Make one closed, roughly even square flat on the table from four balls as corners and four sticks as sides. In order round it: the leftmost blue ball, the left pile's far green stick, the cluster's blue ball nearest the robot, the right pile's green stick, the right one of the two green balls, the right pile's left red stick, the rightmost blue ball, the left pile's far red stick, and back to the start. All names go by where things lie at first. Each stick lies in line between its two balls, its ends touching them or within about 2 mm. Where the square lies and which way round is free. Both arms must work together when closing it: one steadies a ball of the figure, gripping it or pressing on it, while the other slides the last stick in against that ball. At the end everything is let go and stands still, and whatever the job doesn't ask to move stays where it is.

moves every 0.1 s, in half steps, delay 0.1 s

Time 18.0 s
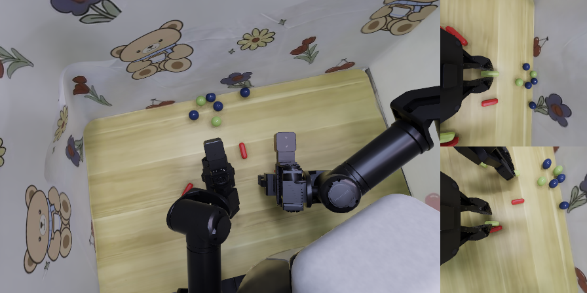C578 R540727274499598521600501500026e612632290 L497734294488582557598499522018e491680182

R514508482499502498500e485490506 L505516505499498502490
R510504489e480484511 L507510504
R507504494499502498500 L507510502e470502506
R505506497 L502512501e457500503
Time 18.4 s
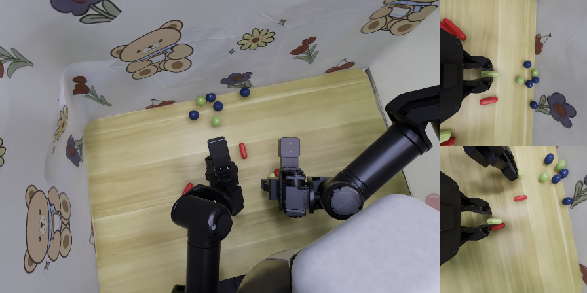C578 R541728272500598520600500499026e611632290 L498736295487582556597499523018e488680184

R505510497 L497516497
R506510498500502500500e485490506 L501514498
R506508498e482486509 L502510499
L499506498e470498504
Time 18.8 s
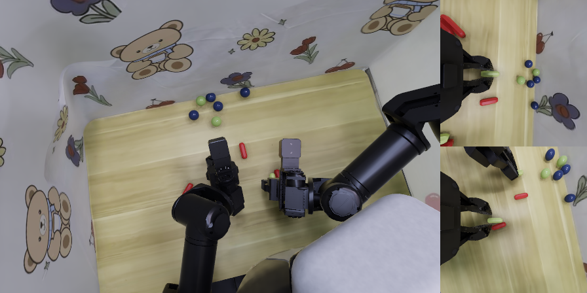C578 R542730272501598520600500497026e609632291 L498739295487582556597500523018e483680184

Le472498503
L498502499
hold
hold
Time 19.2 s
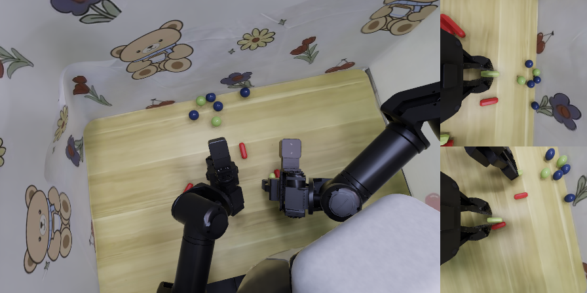C578 R542730271501598520600500497026e608631291 L498739295487582556597500523018e480680185

hold
hold
L502502499500500500514
L502502499500500500513
L500500500500500500511
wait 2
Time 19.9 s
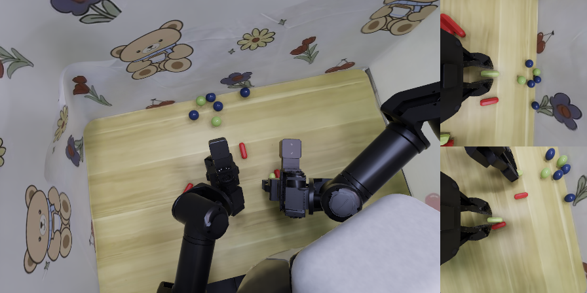C578 R542730271501598520600500497026e608631291 L499739295487582556597500523029e480680185

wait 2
R499516504
R498532509
R502536508 L498490501e475498507
R503530503 L498478501e469498508
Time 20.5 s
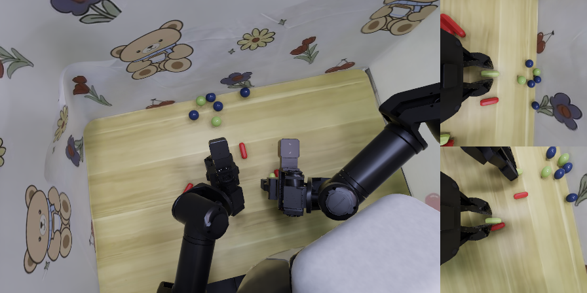C578 R542733272500598520600500497026e608632291 L499738295487582556597500523029e479680185

R501524502 L490456511
R501518502 L490438517502504499500
R497512503 L471444541504506501508e465498540
R492510502 L458460554506510500508e443492550
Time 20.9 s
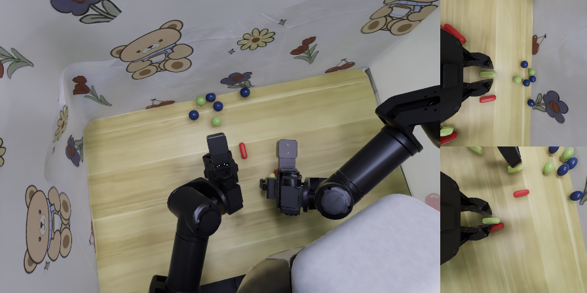C578 R542737273501598520600500497026e607634290 L497730297489582556598499521030e475680189

R488508501 L446472555505512503506
R488506501 L448482555505516503513
R490504503 L449490559507520502512
R492504502e486498504 L450496553505518503509
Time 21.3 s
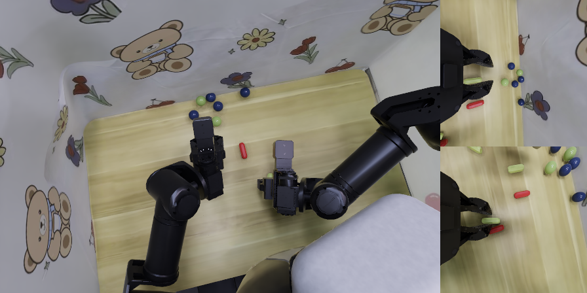C578 R540739273501598520600500497026e605635290 L489725308495580560600498510042e464678198

R494504502 L464498534503512503500
R499502504 L474500527503512503500
R501502504 L479502524502514501500
R501502504 L475500523502512501500
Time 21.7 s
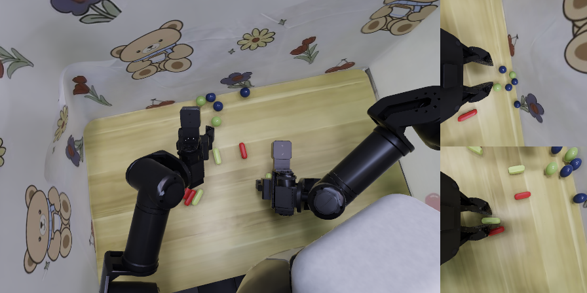C578 R539739272501598520600500497026e604635290 L483724316501578563600499499047e454674204

R501502504 L480500520502510501500
L483502515502508501500
L488502511501506502500
R501500504502500499474 L490502509501506502500
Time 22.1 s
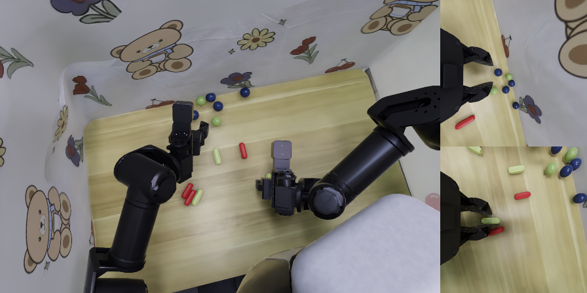C578 R539739273501598520600500497026e604635290 L480724320505577564600500493047e449670206

R501500502500498500474 L492502508
R500500500500498500482 L489502507500504500500
R501500502500500500483 L492502508500504500500
R501500502500500500483 L490500509502504501500
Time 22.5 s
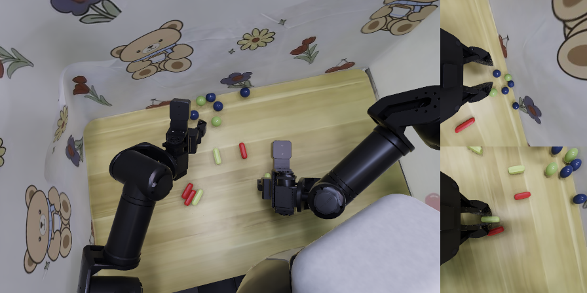C578 R539739273500598520600500498018e604635290 L478724322507577564599500489047e446669207

L497502503
hold
hold
hold
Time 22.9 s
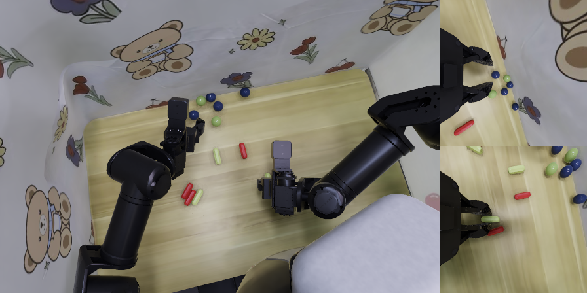C578 R539739273500598520600500498018e604634291 L477724322508576565599500488047e445668207

hold
R500488500
R500478500
R494470502
R490470503
R485476506500484500490
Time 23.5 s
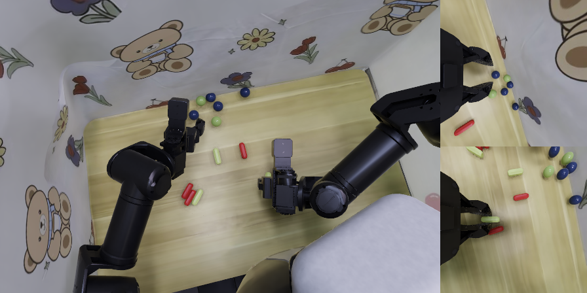C578 R539735274501598520600500498018e604631292 L477724322508576565599500488047e445668207

R483482507500468500490
R483484513502464501490
R485488514502464501490
R483490515502464499490
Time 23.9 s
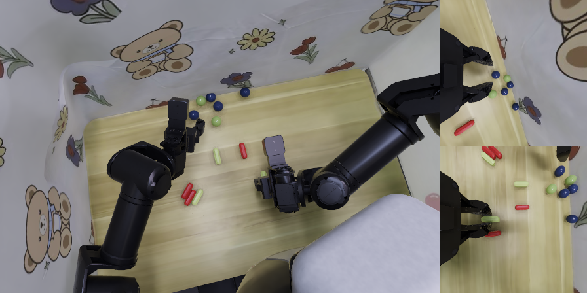C578 R535732274495598519597500523018e604624294 L477724322508576565599500488047e445668207

R484492517502464499490
R479494516502464499490
R482494517502464499490e493474506
R480494518502464499490e495478503
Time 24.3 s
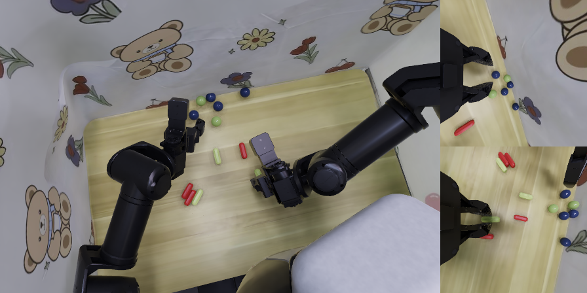C578 R532731276491598517587500549018e602617296 L477724322508576565599500488047e445668207

R478496518501464502490
R475496517502464501490
R480496518502464499490
R481498513502462499490
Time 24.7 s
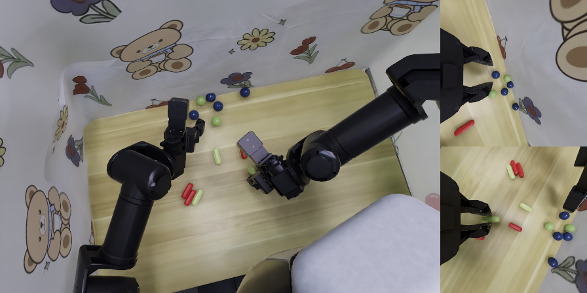C578 R528730278486598514573501568018e600613296 L477724322508576565599500488047e445668207

R480498518502464501490e486490502
R481500515502462499490e487498499
R477500514502464499490
R474500513501464502490
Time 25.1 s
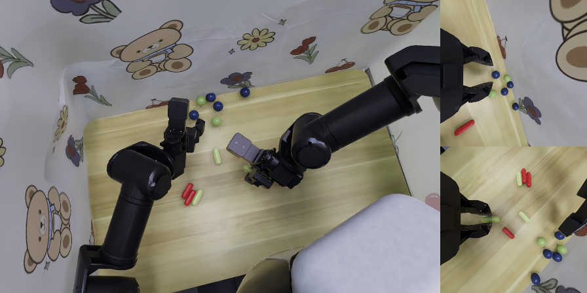C578 R524731281483598510549500587018e595610297 L477724322508576565599500488047e445668207

R475500515501464502490
R480502518502464499490e483504498
R481504513502462499490e487514497
R475504509501464502490
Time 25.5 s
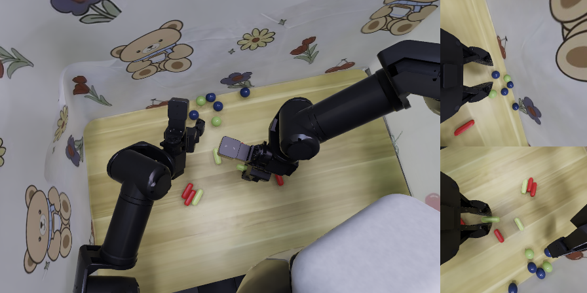C578 R520731283481598504523500597018e590608296 L477724322508576565599500488047e445668207

R475504509501464502490
R478506510502462499490
R485510512502462499490e485518498
R486514510502464499490e495526497
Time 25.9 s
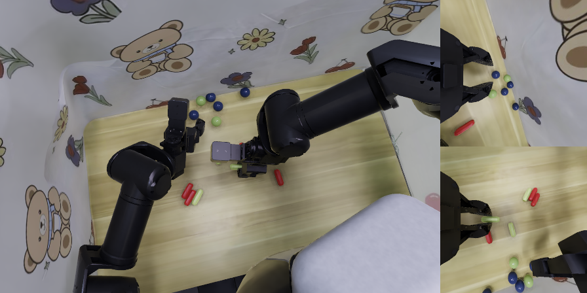C578 R516732285480598500499500600018e585608296 L477724322508576565599500488047e445668207

R481514505498466501490
R484516500500476500490
R491516506502492499490e499528498
R496516501500496500490e510536497
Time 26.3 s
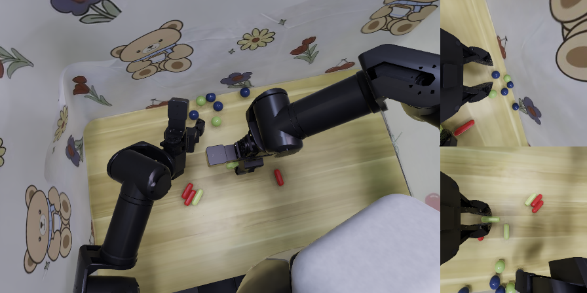C578 R514736287481598497479499598018e583612295 L477724322508576565599500488047e445668207

R493510496
R495508495
R498510499
R498512499e510526497
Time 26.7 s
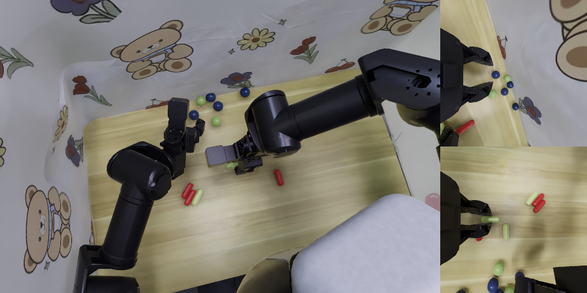C578 R513737287480598496478500598018e584616295 L477724322508576565599500488047e445668207

R498514499e512532497
R495510495
R495504495
hold
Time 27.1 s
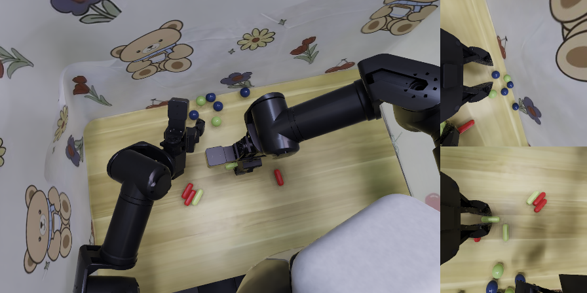C578 R513739287480598496478500598018e585620294 L477724322508576565599500488047e445668207

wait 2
R500500500500500500514
R500500500500500500513
R500500500500500500511
hold
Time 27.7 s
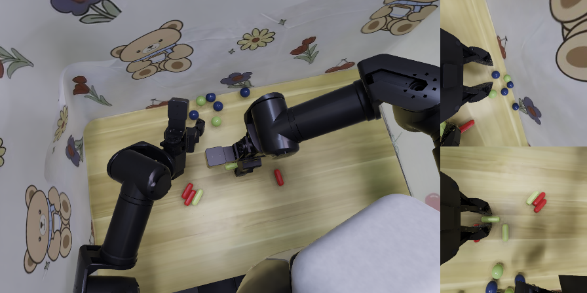C578 R513739287480598496478500598027e585620294 L477724322508576565599500488047e445668207

hold
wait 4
R500490500
R500480500
R499462504
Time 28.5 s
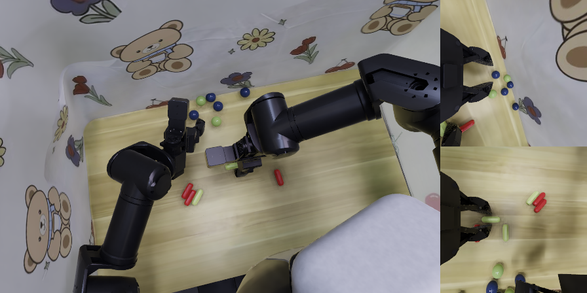C578 R513738287481598495478500598029e587619295 L477724322508576565599500488047e445668207

R503450510e526486506
R507450525500510508500e553496507 L509500504
R506456531496520516500 L517502508
R517470541496526518509 L537502515
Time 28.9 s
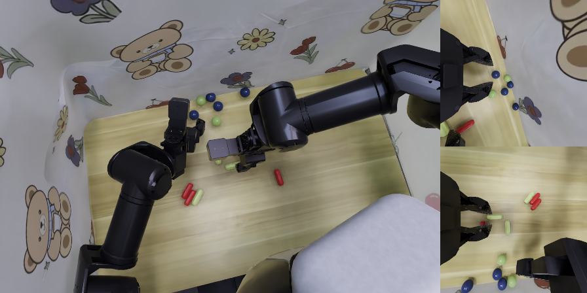C578 R514730290477597496483500599029e593617296 L478724322508576564599500488047e446668208

R517478547499530521509 L551502520
R519488542499528519512 L567504526
R520494538498526517508 L572506529
R513496527499518513505 L558504524
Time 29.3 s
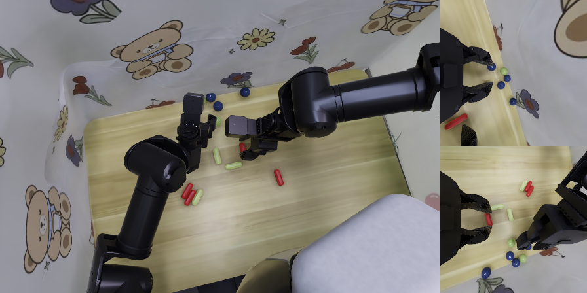C578 R518726301463593502505500600041e610619294 L489726327507576565599501488047e453671214

R515498533502522514507 L550510524
R515496542503526518506e562530477 L545516530
R525500547503530518505e567532472 L539516523
R517498541503528518500 L521510517
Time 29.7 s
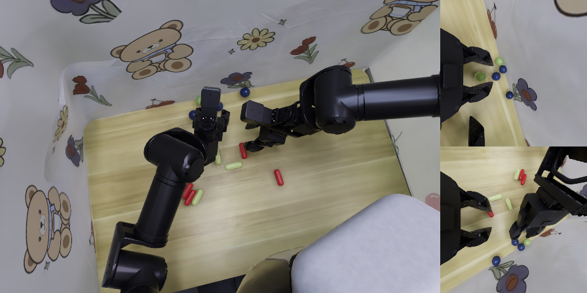C578 R521725309455589510520499598047e619622292 L497728331508576564599500488047e459672218

R512498524501518512500 L507506511
R509500518503514510500 L506500507
R508498521503514510500 L505498503
R509500518503512510500 L502496501
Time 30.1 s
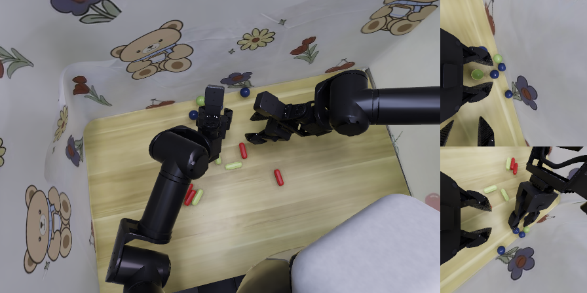C578 R524725316449584520535500594048e627625288 L499730333508576564599501488047e460672220

R506498515502510508500 L502498501
R505500511502508506500 L502498501
R502498508501506504500 L502496501
R503498505501506504500 L502498501
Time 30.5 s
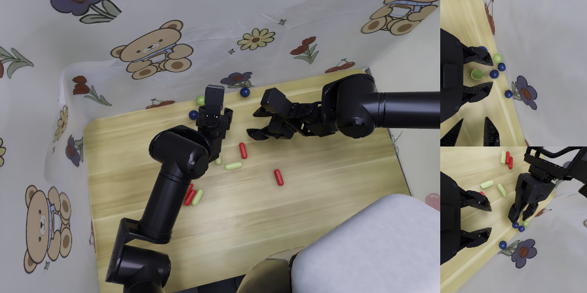C578 R525725319447581524540500592048e630627286 L499730333508576564599500488047e460672220

R502496508501506504500 L502498501
R504498507501508504500 L502498501
R503498510502508506500 L502498501e491494506
L502498501e489494507
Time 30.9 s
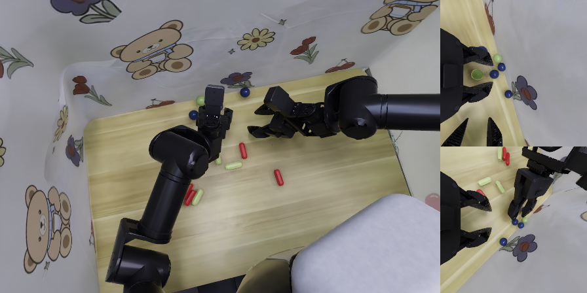C578 R526725321446580527545500589048e631628285 L499730333508576564599500488047e460672220

hold
hold
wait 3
L501510512
L503520520
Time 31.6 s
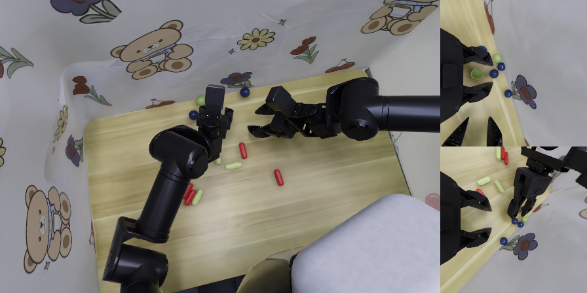C578 R526725321445579528546500589048e632628284 L499730334508576565599500488047e459671221

L507518517
L506516509
L504516507
L503516505
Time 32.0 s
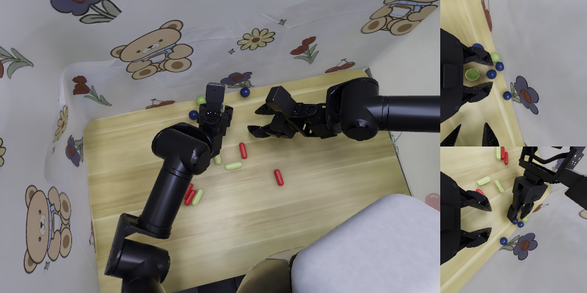C578 R526725321445579528546500589048e632628284 L499734336508576565599500488047e460671223

L505514505
L505512505
L505514503
L504514501
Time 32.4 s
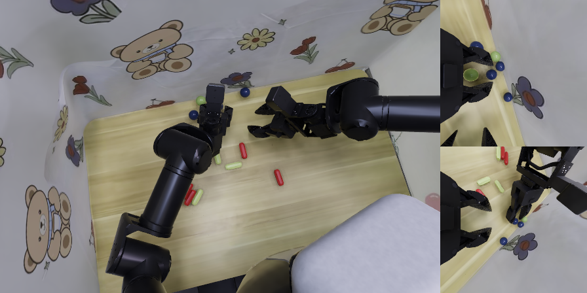C578 R526725321445579528546500589048e632628284 L499737337507576565599500488047e461671224

L504508501
L504502501499500498460
L504500501499500498460e495496505
L504498501500500500462e493496506
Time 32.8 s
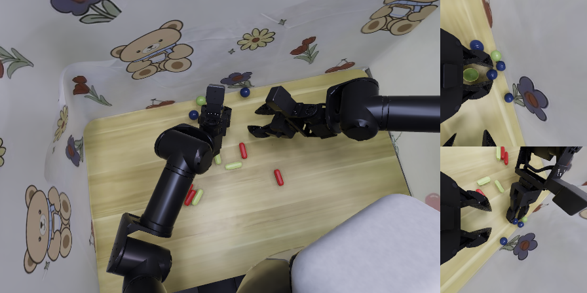C578 R526725321445579528546500589048e632628284 L500738337508576564599499488034e461671224

L500500500501500502467
L500500500500500500467
L500500500500500500467
hold
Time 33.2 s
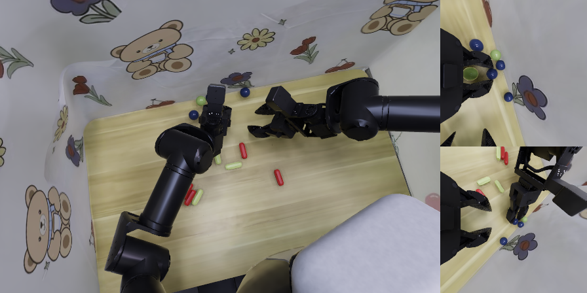C578 R526725321445579528546500589048e632628284 L500738337508576564599500488034e460670224

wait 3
L500488500
L499476498
L500454485499504498490
L499438471502506499490
L497456480
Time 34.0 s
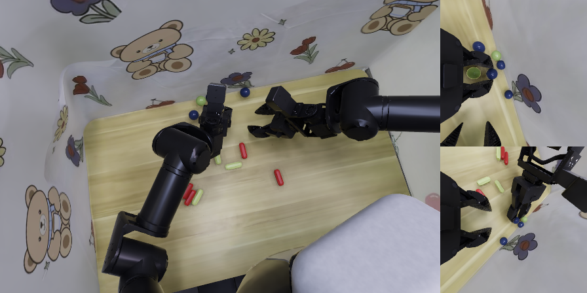C578 R526725321445579528546500589048e632628284 L500732335509577563599500486034e458670223

L501476465502508499490
L501484440499512498490
L500480428500514500490
L501488456500510500490
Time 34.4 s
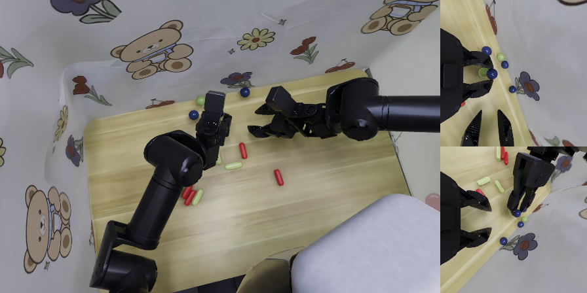C578 R526725321445579528546500589048e632628284 L500727326513576563598500480034e452670217

R494500500 L501494456500512500490
R487500499 L501496440500518500490
R485502500 L501500423500524500490
R492502502 L503500448500516500490
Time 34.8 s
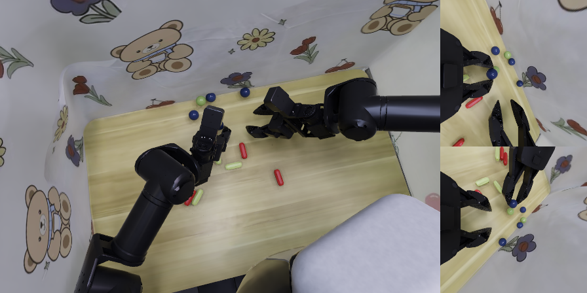C578 R524724321445579528546500589048e630628285 L500725313521576561594500467034e444667208

R484502500499504498500 L499502449500514500490
R469504500 L504498437500520500490
R458504497500504500500 L500504421499522502490
R477504500 L503502450500514500490e476482465
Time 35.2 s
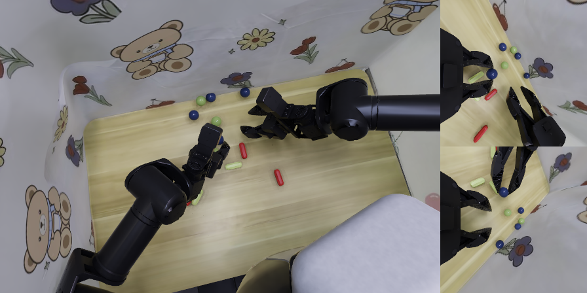C578 R519725321446579530548500588048e626630286 L500725301528576558590500456034e436662201

R468506498 L503508448500510500490e482484461
R455508502500504500500 L503508439500510500490
R448506497500506500500 L501512432498512501490
R465506499e471524499 L503510450500510500490
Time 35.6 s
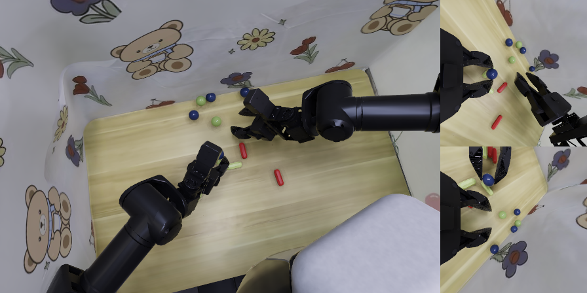C578 R512726320447579531550500587048e621632288 L500727292532576557587500451034e431658194

R471508501e477522498 L503518464
R474510505500504500500 L503524470
R476510502 L503526472
R480508501 L500522477
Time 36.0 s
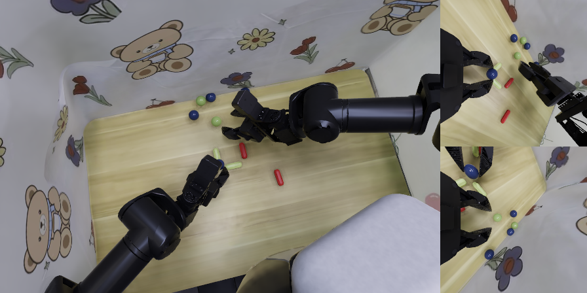C578 R505727320448579532552499586048e615636288 L500731285533576556585501448034e429655189

R485506504 L501518481
R488504503498502501500 L502514485498502501490
R492506502 L502514491
R494506502 L501514498
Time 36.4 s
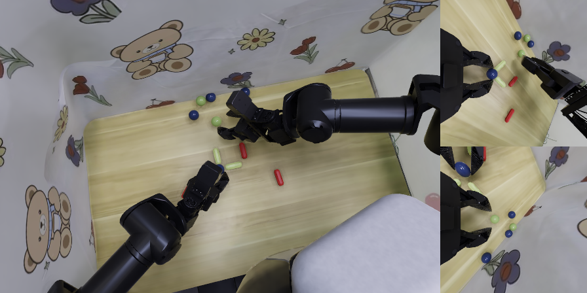C578 R503728321448579532552500585048e612637288 L500734283534576555585501447034e429654187

R495506503 L502514499
R493508504500502500500 L504512499
R492508502 L502510499
R496504501 L502506499
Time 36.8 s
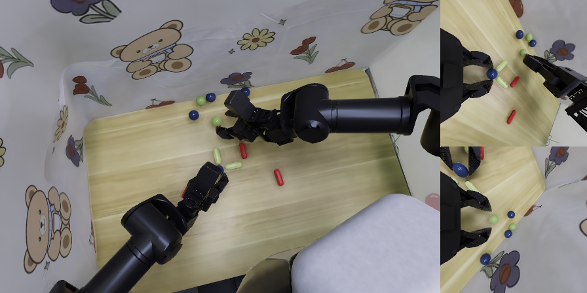C578 R502729321448579532553500585048e610638288 L500736283533576555585501447034e429655187

L504502499
L504500499
L504500499
hold
hold
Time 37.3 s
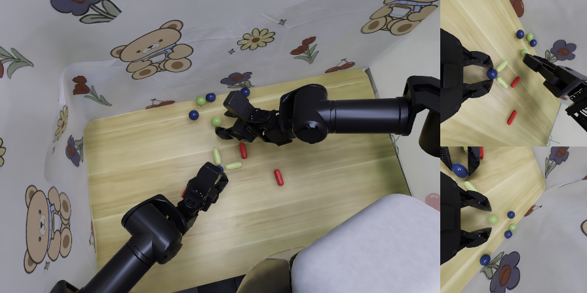C578 R502729321448579533553500585048e610638288 L500736283533576555585501447034e429655187

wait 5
R491512504 L502504501
R482522511 L503506503
R486520508 L501506502
R495522503 L499502504
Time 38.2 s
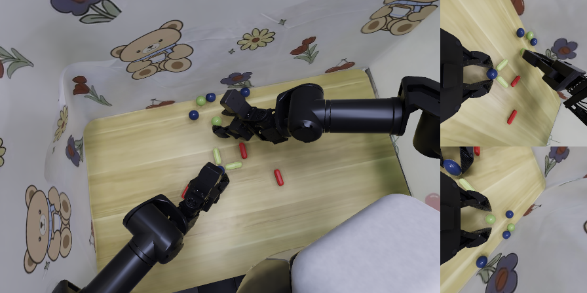C578 R499731323448579533553500585048e607639288 L501737282534576555585500447034e430656187

R496522501 L502502506
R499522498 L502502506
R499518498 L499502504
R499516498 L499502504
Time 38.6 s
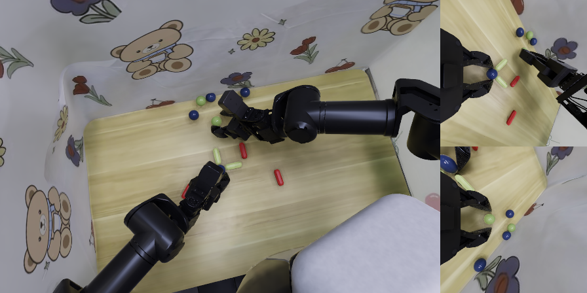C578 R498735324448579533553500585048e605641287 L501738283534576555585500447034e431656188

R499516498
R499516498 L501500502
R501514498 L499500502
R501510496 L499502504
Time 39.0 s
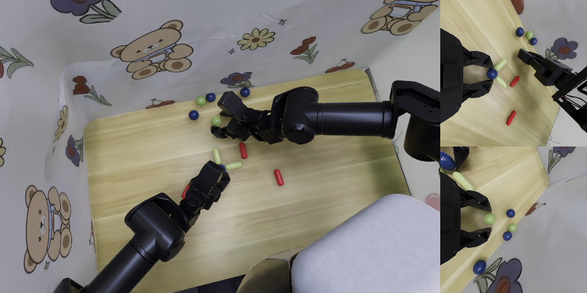C578 R498737324448579533553500585048e604642287 L502738284534576555585500447034e431657188

R501506498 L499502504
R501504498
hold
hold
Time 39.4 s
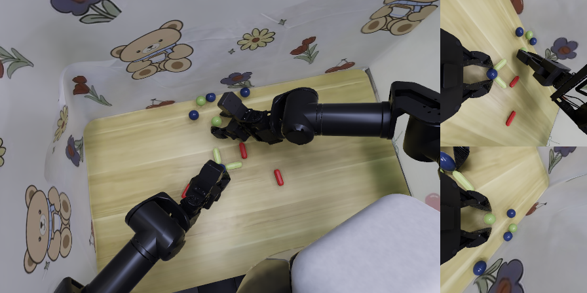C578 R498738324448579533553500585048e604642287 L502738284534576555585501447034e431657189

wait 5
R500500500500500500460 L500500500500500500515
R500500500500500500460 L500500500500500500515
R500500500500500500460 L500500500500500500513
R500500500500500500467 L500500500500500500506
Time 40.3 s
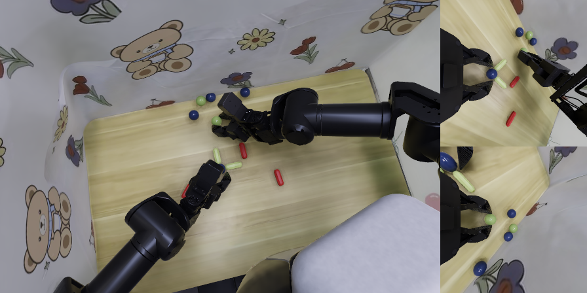C578 R498738324448579533553500585034e604642287 L502738284534576555585501447046e431657189

R500500500500500500467
R500500500500500500467
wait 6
R500490500 L500488500
R499480498 L500476500
